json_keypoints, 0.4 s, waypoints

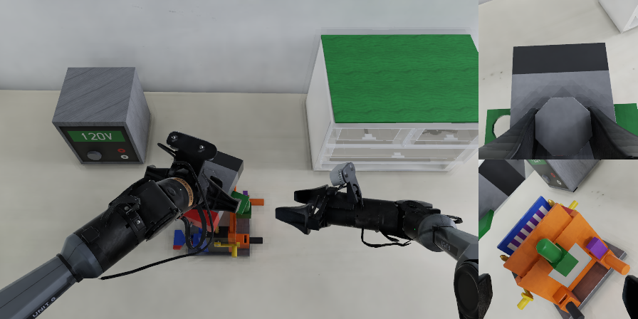R 318 -98 158, 28 89 -36, 63 -45 -63, 98. L 320 66 249, 58 -25 -78, -39 -92 1, 36. Camera 4 4 865, 51 0 -86, 1 -100 0
{"right": {"points": [284.4, -204.6, 201.4, 280.2, -71.0, 194.9, 355.1, -124.8, 120.5]}, "left": {"points": [250.4, 96.0, 341.6, 309.2, 40.2, 248.8, 330.8, 91.7, 248.4]}}

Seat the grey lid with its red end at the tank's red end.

{"right": {"points": [284.5, -204.7, 201.3, 280.1, -71.0, 194.9, 355.2, -125.0, 120.3]}, "left": {"points": [252.3, 85.3, 337.1, 319.0, 54.9, 241.6, 324.7, 74.1, 241.5]}}
